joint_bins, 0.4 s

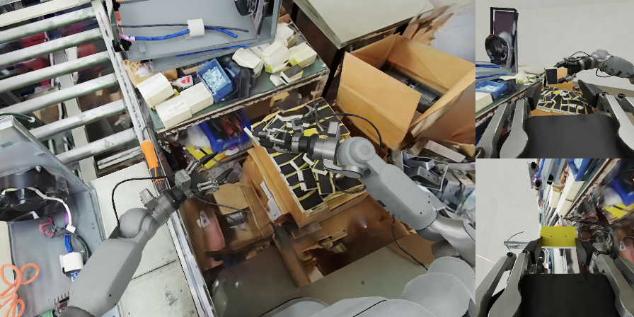R joints -47 40 17 107 139 -27 28, 575 -136 182, 65 70 -31, -9 -34 -94, 63. L joints -7 -41 67 -85 -88 -23 42, 534 -16 196, 24 -97 6, -96 -23 16, 69. Camera 164 103 1012, 40 -18 -90, -40 -91 0

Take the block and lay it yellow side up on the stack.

149 110 111 107 106 113 116 134 108 132 130 131 138 155 139 177
